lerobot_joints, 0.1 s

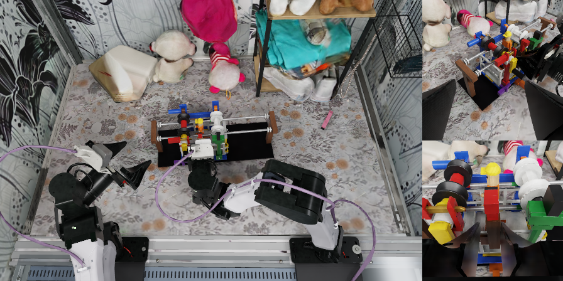R joints 70 116 52 63 66 2, 294 54 128, 100 7 0, 7 -100 -2, 25. L joints 16 15 16 1 55 -3, 211 222 234, 79 -62 2, -62 -79 0, 89. Camera -157 -10 963, 49 3 -87, 1 -100 -3
{"right_j1.pos": 69.8, "right_j2.pos": 116.1, "right_j3.pos": 51.7, "right_j4.pos": 63.2, "right_j5.pos": 66.3, "right_j6.pos": 2.4, "right_grip.pos": 28, "left_j1.pos": 16.5, "left_j2.pos": 15.5, "left_j3.pos": 16.4, "left_j4.pos": 1.2, "left_j5.pos": 55.4, "left_j6.pos": -3.3, "left_grip.pos": 99}

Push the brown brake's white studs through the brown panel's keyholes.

{"right_j1.pos": 71.1, "right_j2.pos": 114.5, "right_j3.pos": 50.0, "right_j4.pos": 61.8, "right_j5.pos": 68.0, "right_j6.pos": 2.6, "right_grip.pos": 27, "left_j1.pos": 16.5, "left_j2.pos": 15.5, "left_j3.pos": 16.4, "left_j4.pos": 1.2, "left_j5.pos": 55.4, "left_j6.pos": -3.3, "left_grip.pos": 100}
